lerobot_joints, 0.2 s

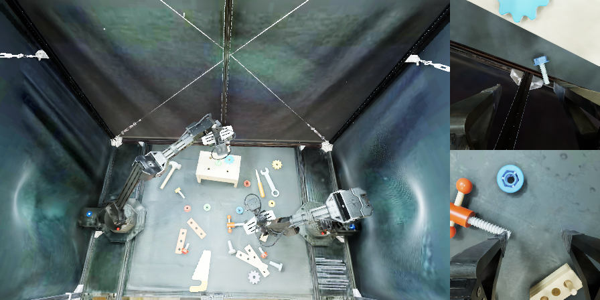R joints 12 -1 43 -33 43 99, 8 -150 40, 34 22 -91, 48 -88 -4, 59. L joints 40 42 -48 -5 84 110, 366 4 147, 6 -21 -97, -30 93 -22, 59. Camera -209 10 1240, 44 -2 -90, 1 -100 3
{"right_j1.pos": 12.0, "right_j2.pos": -1.0, "right_j3.pos": 43.0, "right_j4.pos": -33.4, "right_j5.pos": 43.5, "right_j6.pos": 98.8, "right_grip.pos": 100, "left_j1.pos": 39.8, "left_j2.pos": 42.1, "left_j3.pos": -48.5, "left_j4.pos": -4.9, "left_j5.pos": 84.3, "left_j6.pos": 110.5, "left_grip.pos": 99}

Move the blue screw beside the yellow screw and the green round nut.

{"right_j1.pos": 12.0, "right_j2.pos": -1.0, "right_j3.pos": 43.0, "right_j4.pos": -33.4, "right_j5.pos": 43.5, "right_j6.pos": 98.8, "right_grip.pos": 100, "left_j1.pos": 41.8, "left_j2.pos": 45.5, "left_j3.pos": -49.2, "left_j4.pos": -7.4, "left_j5.pos": 85.5, "left_j6.pos": 116.7, "left_grip.pos": 100}
